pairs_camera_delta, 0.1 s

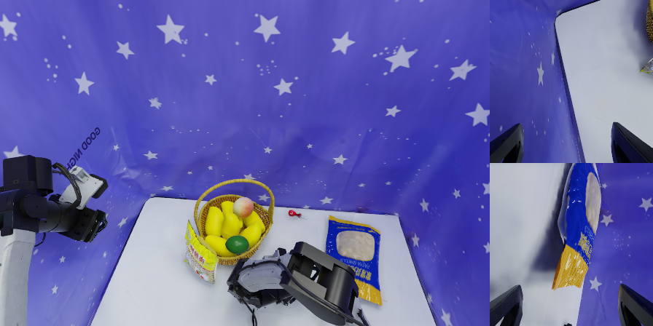R 190 339 749, 84 0 54, 35 -76 -55, 75. L -369 132 602, -3 24 97, 93 35 -6, 68. Camera 842, 0 -70 -71

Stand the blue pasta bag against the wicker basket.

R: position x=+0 y=+0 z=+0 rotation rx=+0.0 ry=+0.1 rz=-0.1 grip=-1 | L: position x=+0 y=+0 z=+0 rotation rx=+0.0 ry=+0.1 rz=+0.1 grip=+1
